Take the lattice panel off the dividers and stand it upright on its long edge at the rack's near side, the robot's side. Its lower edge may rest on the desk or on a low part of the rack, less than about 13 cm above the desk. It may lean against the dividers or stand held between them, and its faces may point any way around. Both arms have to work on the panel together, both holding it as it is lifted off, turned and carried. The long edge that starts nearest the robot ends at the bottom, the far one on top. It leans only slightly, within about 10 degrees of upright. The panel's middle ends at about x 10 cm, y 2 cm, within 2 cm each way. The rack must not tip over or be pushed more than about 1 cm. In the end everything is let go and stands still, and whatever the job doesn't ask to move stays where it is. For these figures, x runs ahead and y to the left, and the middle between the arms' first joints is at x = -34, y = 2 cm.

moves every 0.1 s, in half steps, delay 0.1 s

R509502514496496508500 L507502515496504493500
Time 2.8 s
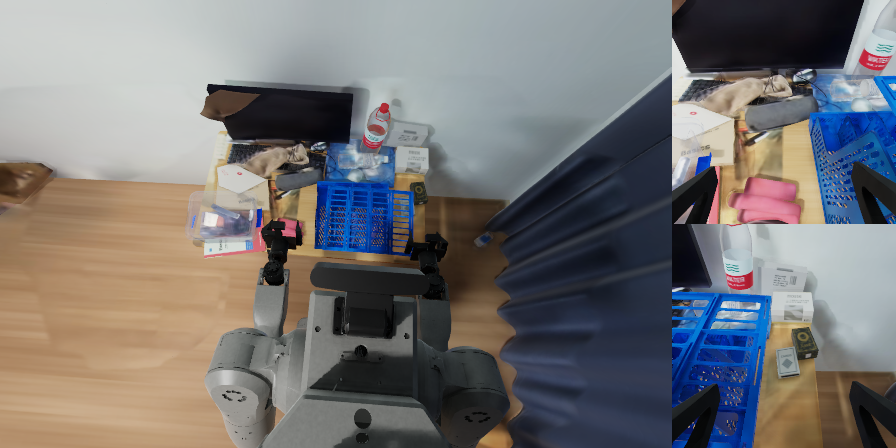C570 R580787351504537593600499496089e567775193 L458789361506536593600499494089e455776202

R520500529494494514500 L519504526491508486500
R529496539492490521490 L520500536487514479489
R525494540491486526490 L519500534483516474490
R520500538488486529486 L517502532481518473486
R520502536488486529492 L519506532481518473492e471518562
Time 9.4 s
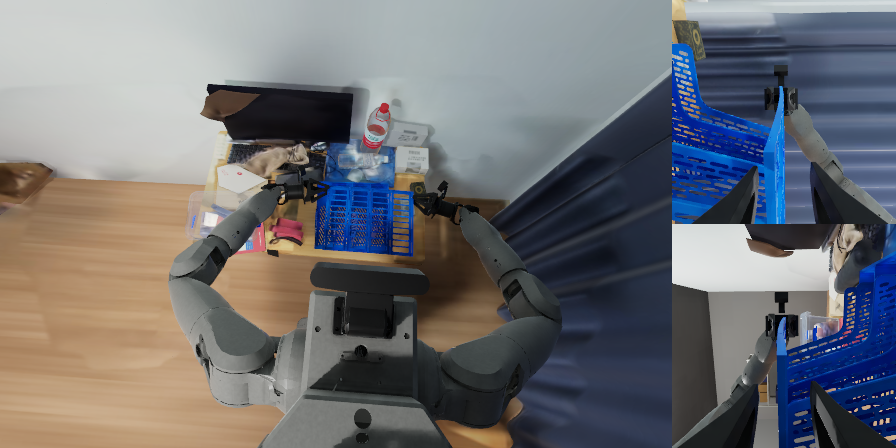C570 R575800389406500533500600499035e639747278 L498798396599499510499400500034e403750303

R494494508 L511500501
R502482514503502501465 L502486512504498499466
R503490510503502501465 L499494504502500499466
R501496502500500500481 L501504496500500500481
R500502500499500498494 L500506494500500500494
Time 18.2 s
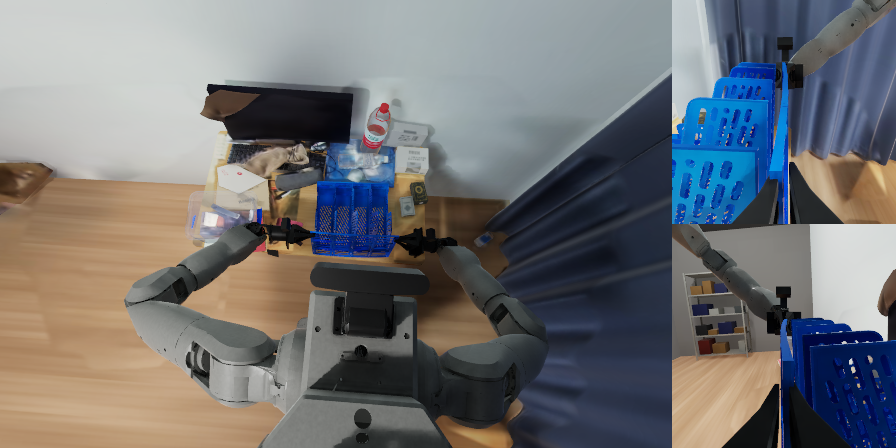C570 R558806351404472505504507600006e634759262 L484804353600502497497494400006e379742280

R500508506 L499504504
R500510506498498501494 L499508504498498501494
R500512506 L499508504
R499512503 L499508503
R498508501 L501506502
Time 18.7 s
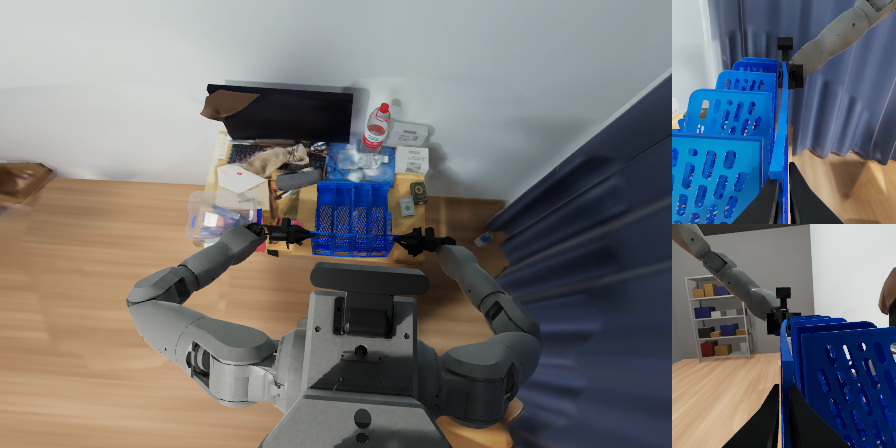C570 R558809352405471505502509600006e631761264 L484806354600503498498493400006e380742280

R500508500 L500506500
R501510497 L500506500
R501510497 L500504500
R501510497
R501508497
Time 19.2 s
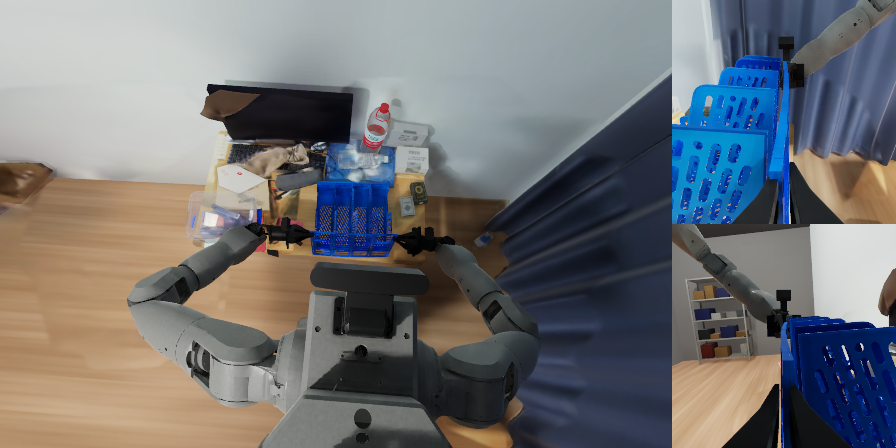C570 R558809353405470505502508600006e630761265 L484807354600503499499493400006e381743281

R501508497
R501508497
R501508497
R501508497
R501508497
R501508497
R500500500
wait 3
R499502498500500500514 L500500500500500500514
R499502498500500500508 L500500500500500500508
R500500500500500500506 L500498500500500500505
L504494499
L504494499
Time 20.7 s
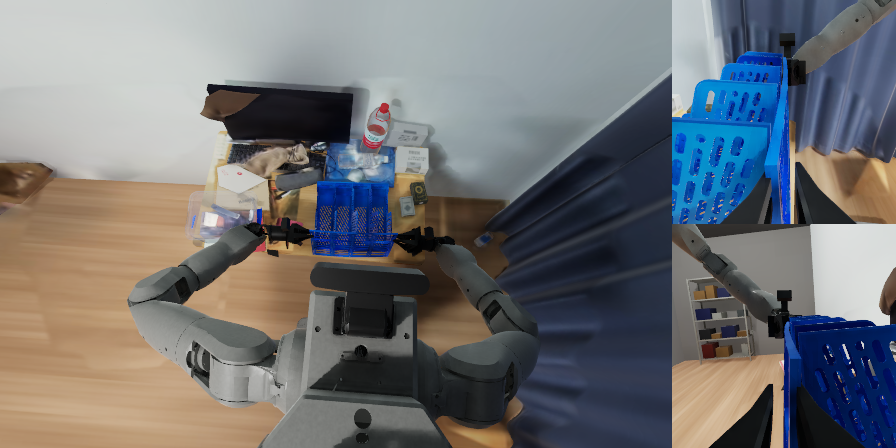C570 R557809353405470505502509600015e630761265 L483808355600504499499493400014e381743280

L502494499
L502494499
R509496501503500501506 L494492500499500498506
R516494503501500502506 L488488502499500498506
R527484506500500500509 L476480503499500498509
R536476507500500500506 L466472505499502498507
R542466506502500499508 L464462505499500498508
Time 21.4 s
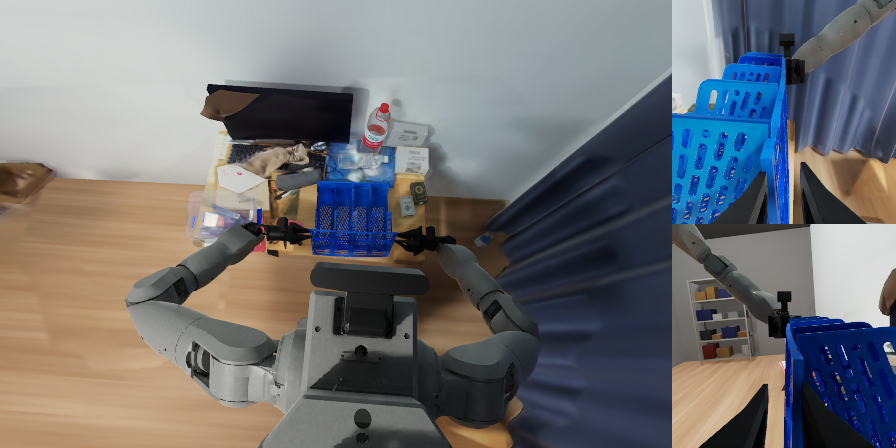C570 R560808353405470504501509600023e631760265 L480807355600504499499493400022e379742280

R540460508502502499506 L468456506500500500506
R528464504500502500505 L477460501500502500505
R521470500 L484466501
R511482501 L494476502
R504492501 L500484500
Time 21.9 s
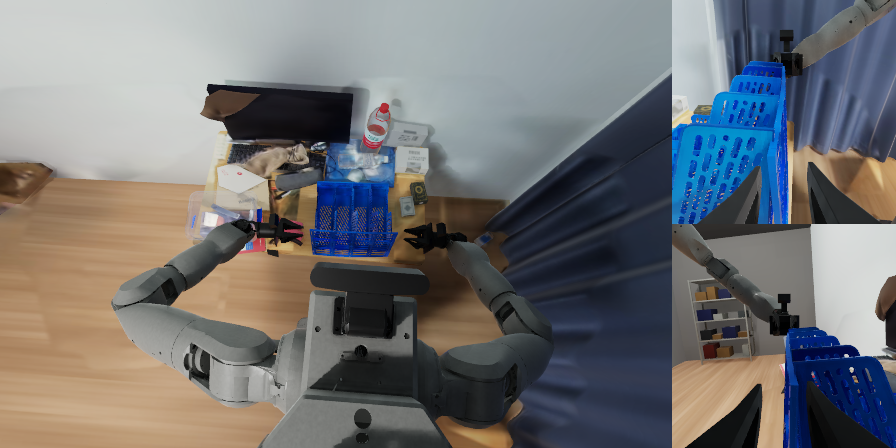C570 R567801353405470504502509600030e636756263 L474800355600504499500493400030e375736278

L502490499
L504490501
L504492499
L503494501
L503494501
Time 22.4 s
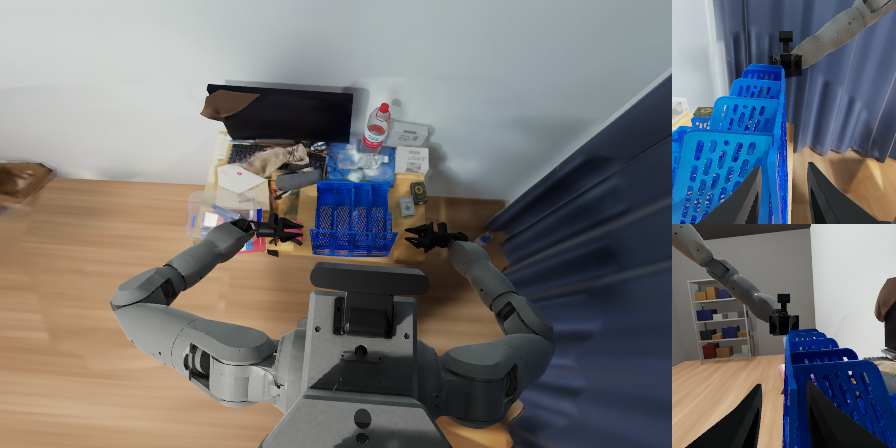C570 R567800354405470504502509600030e637756263 L474799355600504499499493400030e374736278

L503494501
L503494501
L503494501
L503494501
L502496499
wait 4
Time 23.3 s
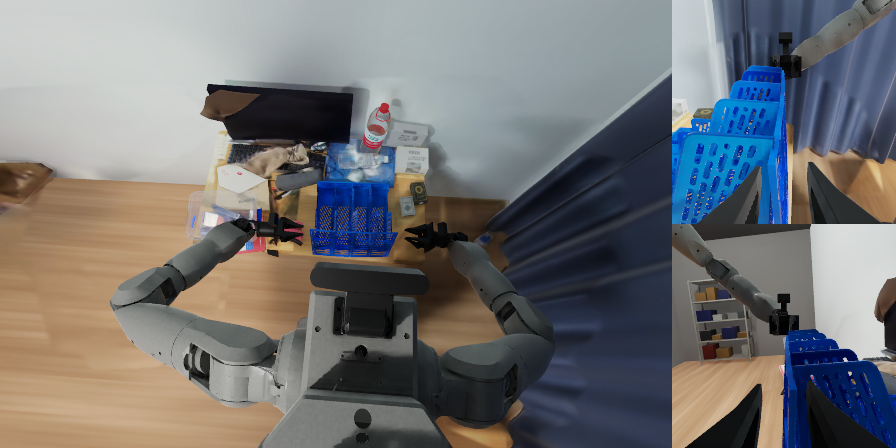C570 R567800354405470504502509600030e637756263 L474799355600504499499493400030e374736278

hold
hold
hold
hold
hold
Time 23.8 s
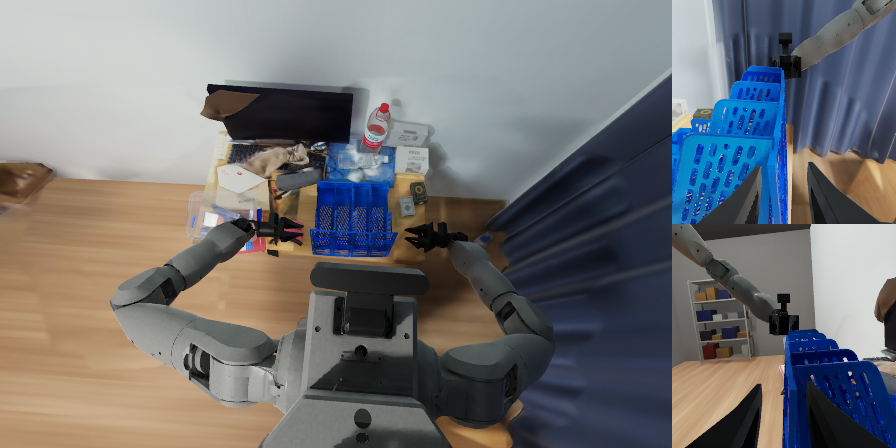C570 R567800354405470504502509600030e637756263 L474799355600504499499493400030e374736278

hold
hold
hold
hold
hold
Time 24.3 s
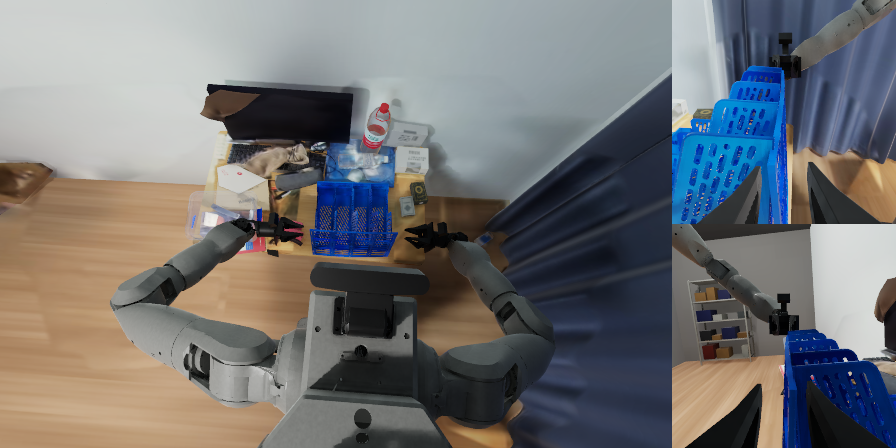C570 R567800354405470504502509600030e637756263 L474799355600504499499493400030e374736278

done
